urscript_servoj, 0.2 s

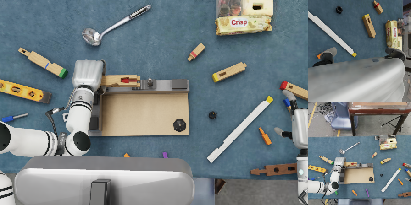R joints 6 -69 5 -89 -83 82 -4, 345 -417 187, 48 34 -81, 87 -7 49, 106, tips 1 72 142, -5 164 144, -17 78 93, -35 75 87, -51 83 81. L joints -82 -81 -7 -102 -13 66 45, 452 119 128, 0 -35 -94, 100 3 -1, 31, tips -1 89 122, 19 118 150, 18 80 75, 34 84 73, 51 87 68. Camera 226 -42 1136, 15 0 -99, 0 -100 0
servoj([0.0989, -1.1966, 0.0884, -1.5605, -1.4543, 1.4353, -0.0776]) # right
rq_move(0) # right
set_thumb([0.001, 0.072, 0.142]) # right
set_index([-0.005, 0.164, 0.144]) # right
set_middle([-0.017, 0.078, 0.093]) # right
set_ring([-0.035, 0.075, 0.087]) # right
set_little([-0.051, 0.083, 0.081]) # right
servoj([-1.4275, -1.4128, -0.1135, -1.7863, -0.2283, 1.1552, 0.7868]) # left
rq_move(177) # left
set_thumb([-0.001, 0.089, 0.122]) # left
set_index([0.019, 0.118, 0.150]) # left
set_middle([0.018, 0.080, 0.075]) # left
set_ring([0.034, 0.084, 0.073]) # left
set_little([0.051, 0.087, 0.068]) # left

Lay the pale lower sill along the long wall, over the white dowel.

servoj([-1.4304, -1.4241, -0.1137, -1.7739, -0.2171, 1.1592, 0.7870]) # left
rq_move(255) # left
set_thumb([-0.001, 0.088, 0.122]) # left
